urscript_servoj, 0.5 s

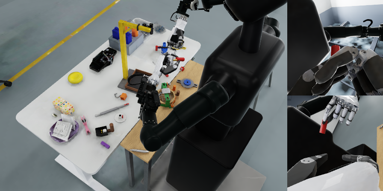R joints 91 -35 -16 61 14 58 -31, 345 -93 315, -64 76 -5, 47 34 -81, 27, tips -15 120 192, -16 174 200, -26 128 150, -48 134 143, -69 139 137. L joints -32 40 -31 -99 53 -15 -31, 265 20 362, -56 -74 38, 83 -53 19, 17, tips 57 137 190, 60 177 200, 60 135 146, 80 139 136, 101 145 128. Camera -145 775 1143, 40 -48 -78, -77 -64 0
servoj([1.5881, -0.6022, -0.2766, 1.0731, 0.2368, 1.0039, -0.5386]) # right
rq_move(183) # right
set_thumb([-0.015, 0.120, 0.192]) # right
set_index([-0.016, 0.174, 0.200]) # right
set_middle([-0.026, 0.128, 0.150]) # right
set_ring([-0.048, 0.134, 0.143]) # right
set_little([-0.069, 0.139, 0.137]) # right
servoj([-0.5551, 0.7035, -0.5421, -1.7238, 0.9248, -0.2661, -0.5326]) # left
rq_move(210) # left
set_thumb([0.057, 0.137, 0.190]) # left
set_index([0.060, 0.177, 0.200]) # left
set_middle([0.060, 0.135, 0.146]) # left
set_ring([0.080, 0.139, 0.136]) # left
set_little([0.101, 0.145, 0.128]) # left

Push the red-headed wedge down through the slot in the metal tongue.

servoj([1.6266, -0.6365, -0.5371, 1.1567, 0.7073, 0.9927, -0.6807]) # right
rq_move(169) # right
set_thumb([-0.015, 0.121, 0.192]) # right
rq_move(255) # left
set_thumb([0.057, 0.136, 0.191]) # left
